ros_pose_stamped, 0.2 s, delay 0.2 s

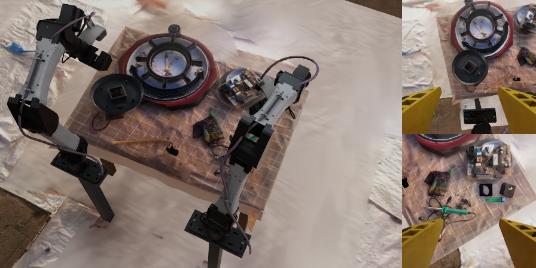R 429 -260 182, 23 41 -88, 88 -48 0, 93. L 268 319 313, 48 -2 -88, -7 -100 -2, 93. Camera -401 -417 1281, 48 24 -84, 45 -90 0
right_pose: {position: {x: 0.4291, y: -0.2598, z: 0.1824}, orientation: {x: -0.833, y: -0.497, z: -0.210, w: 0.124}}
right_gripper: {position: 0.0931}
left_pose: {position: {x: 0.2681, y: 0.3185, z: 0.3135}, orientation: {x: 0.968, y: -0.038, z: 0.247, w: 0.001}}
left_gripper: {position: 0.0932}

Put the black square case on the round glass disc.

right_pose: {position: {x: 0.4128, y: -0.2655, z: 0.1933}, orientation: {x: -0.832, y: -0.499, z: -0.208, w: 0.124}}
right_gripper: {position: 0.0940}
left_pose: {position: {x: 0.2682, y: 0.3183, z: 0.3134}, orientation: {x: 0.968, y: -0.038, z: 0.247, w: 0.001}}
left_gripper: {position: 0.0939}
